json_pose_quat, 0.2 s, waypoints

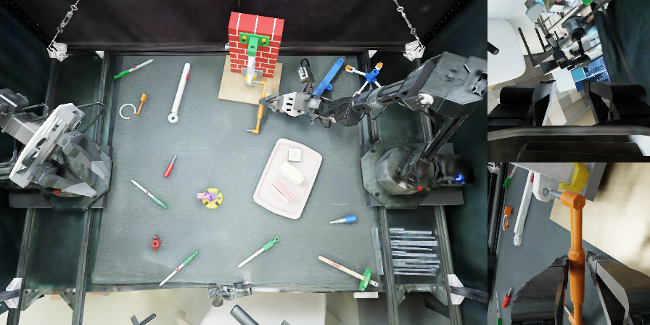R 225 -84 52, 38 81 -45, 26 -56 -79, 14. L -85 227 400, -54 -76 -36, 66 -65 37, 29. Camera -165 -10 877, 23 -1 -97, -1 -100 1
{"right": {"position": [0.225, -0.084, 0.052], "rotation": [0.470, -0.850, -0.020, -0.236], "gripper": 0.014}, "left": {"position": [-0.085, 0.227, 0.400], "rotation": [0.355, 0.797, 0.217, -0.438], "gripper": 0.029}}

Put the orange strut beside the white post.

{"right": {"position": [0.223, -0.081, 0.049], "rotation": [0.466, -0.854, -0.021, -0.232], "gripper": 0.000}, "left": {"position": [-0.082, 0.219, 0.392], "rotation": [0.343, 0.799, 0.225, -0.440], "gripper": 0.030}}
